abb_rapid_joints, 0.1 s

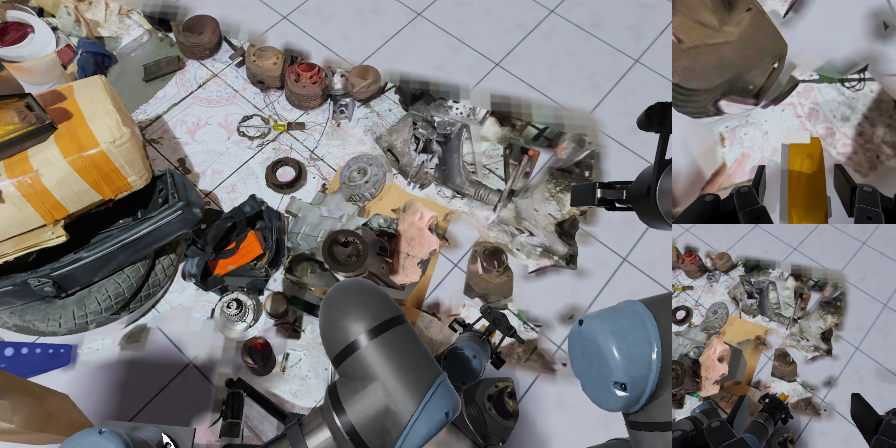R joints -71 -54 -113 -78 81 15, 373 -362 666, 44 -2 -90, 1 -100 3, 87. L joints -144 -161 -93 15 97 -13, 355 -349 19, 41 -33 -85, -64 -77 0, 61. Camera 11 -25 1280, 43 3 -90, 8 -100 1
T_ROB_R: MoveAbsJ [-71.4,-54.1,-112.8,-78.5,80.7,15.3], vmax, fine, tool0;
T_ROB_R: g_MoveTo 87.0;
T_ROB_L: MoveAbsJ [-144.1,-160.6,-93.2,14.7,97.5,-12.6], vmax, fine, tool0;
T_ROB_L: g_MoveTo 60.6;

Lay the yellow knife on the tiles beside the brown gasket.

T_ROB_R: g_MoveTo 87.1;
T_ROB_L: MoveAbsJ [-144.1,-160.7,-93.2,14.7,97.5,-12.6], vmax, fine, tool0;
T_ROB_L: g_MoveTo 19.0;
